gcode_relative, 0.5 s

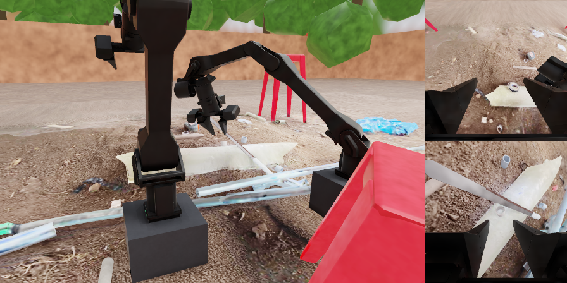R 392 -35 153, 14 -37 -92, -76 -63 15, 43. L 355 250 378, 76 0 -64, 0 -100 -1, 86. Camera -484 335 372, 90 -36 -26, -37 -93 0

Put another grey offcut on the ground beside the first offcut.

T1 G91 G1 X6.0 Y-13.7 Z-31.9 A0.2 B-0.8 C-1.7 S35.6
T2 G91 G1 X0.0 Y0.0 Z0.0 A0.0 B0.0 C0.0 S86.0
